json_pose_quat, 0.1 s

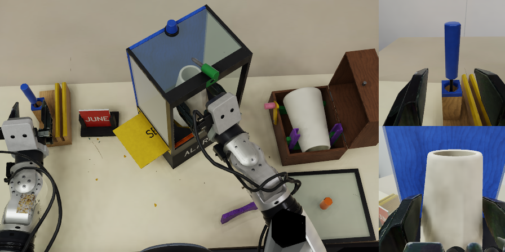R 408 -33 176, 84 54 1, 54 -84 0, 58. L 417 276 118, 100 9 -2, 9 -100 -3, 45. Camera -9 2 875, 44 -4 -90, -5 -100 1
{"right": {"position": [0.408, -0.033, 0.176], "rotation": [0.197, -0.677, -0.198, -0.681], "gripper": 0.058}, "left": {"position": [0.417, 0.276, 0.118], "rotation": [0.043, -0.713, -0.020, -0.699], "gripper": 0.045}}

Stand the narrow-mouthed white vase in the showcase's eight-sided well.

{"right": {"position": [0.408, -0.033, 0.172], "rotation": [0.199, -0.678, -0.196, -0.680], "gripper": 0.078}, "left": {"position": [0.391, 0.263, 0.112], "rotation": [0.057, -0.697, 0.016, -0.715]}}
